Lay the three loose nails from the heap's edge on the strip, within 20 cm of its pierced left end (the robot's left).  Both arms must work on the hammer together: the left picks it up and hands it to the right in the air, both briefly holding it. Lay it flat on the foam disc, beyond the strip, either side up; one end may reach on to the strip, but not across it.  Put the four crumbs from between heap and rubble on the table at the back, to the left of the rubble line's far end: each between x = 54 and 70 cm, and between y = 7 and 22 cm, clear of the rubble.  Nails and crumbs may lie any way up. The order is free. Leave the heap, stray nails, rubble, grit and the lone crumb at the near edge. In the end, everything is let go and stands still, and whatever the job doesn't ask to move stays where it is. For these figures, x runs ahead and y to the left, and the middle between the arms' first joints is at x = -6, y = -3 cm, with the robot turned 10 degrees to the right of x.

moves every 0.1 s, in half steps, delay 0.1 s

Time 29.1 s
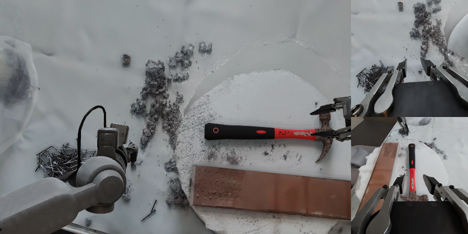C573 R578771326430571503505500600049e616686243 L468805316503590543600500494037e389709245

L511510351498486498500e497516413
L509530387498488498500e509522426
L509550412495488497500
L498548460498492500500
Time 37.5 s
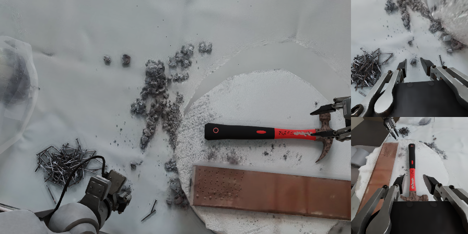C573 R578771326430571503505500600049e616686243 L468814297521591537589498455036e378696248

L500502498
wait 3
L501514496
L503526495
L503532493
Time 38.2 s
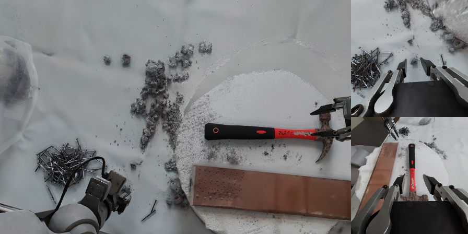C573 R578771326430571503505500600049e616686243 L468816297521591537589498454036e379697248

L499530496
L498518498
L498508498
hold
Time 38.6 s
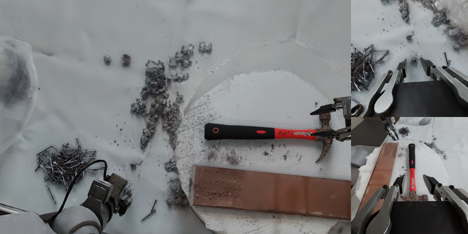C573 R578771326430571503505500600049e616686243 L468820297520591536589498454036e380699248

hold
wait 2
L500500500500500500464
L500500500500500500464
L500500500500500500475
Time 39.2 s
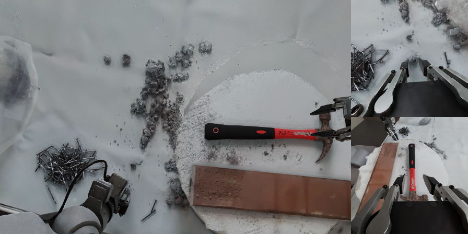C573 R578771326430571503505500600049e616686243 L468821297520591536589498454019e380699248

L500500500500500500483
L500500500500500500483
L500500500500500500483
L500482502
L500462502
